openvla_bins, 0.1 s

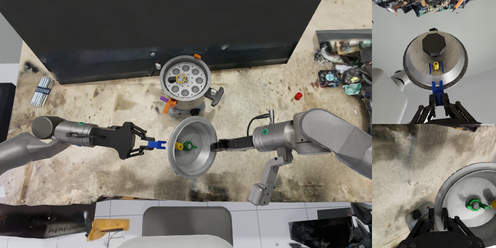R 79 63 694, -62 18 76, -78 -8 -62, 13. L -85 47 630, 98 13 -12, 12 -99 -2, 13. Camera 849, 0 -34 -94

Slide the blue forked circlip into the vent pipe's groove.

128 128 128 128 128 128 0 129 128 129 128 128 128 0
